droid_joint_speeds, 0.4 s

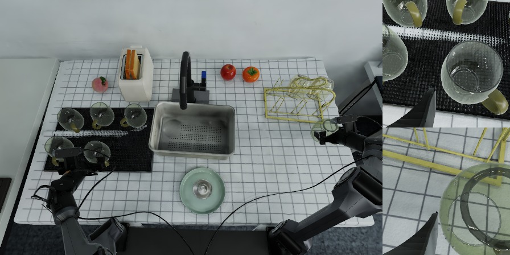R joints -47 118 -79 52 44 -91, 407 -545 62, 61 12 -79, 20 -98 1, 99. L joints 43 58 -30 -45 35 64, 245 403 146, 67 10 -73, 15 -99 0, 100. Camera 9 -1 937, 42 3 -91, 3 -100 -2

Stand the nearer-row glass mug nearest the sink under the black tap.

[0.00, -0.01, 0.00, -0.02, -0.01, 0.03, 0.00, -0.04, 0.04, 0.01, -0.04, -0.07, 0.03, 0.00]
